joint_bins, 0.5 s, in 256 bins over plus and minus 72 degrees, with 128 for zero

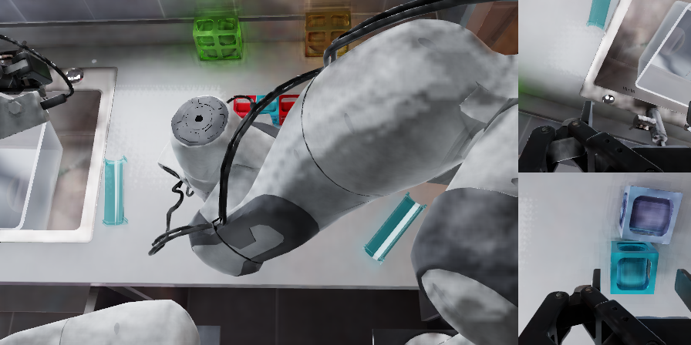R joints 15 9 34 -149 -13 157 -47, 269 113 60, -1 0 -100, -96 -29 1, 71. L joints 16 -44 10 -158 8 132 -4, 349 402 314, 27 11 -96, -39 92 0, 88. Camera -2 2 912, 37 7 -92, 2 -100 -7

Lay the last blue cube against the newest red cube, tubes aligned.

132 136 121 131 114 132 140 203 128 128 128 128 128 128 128 255
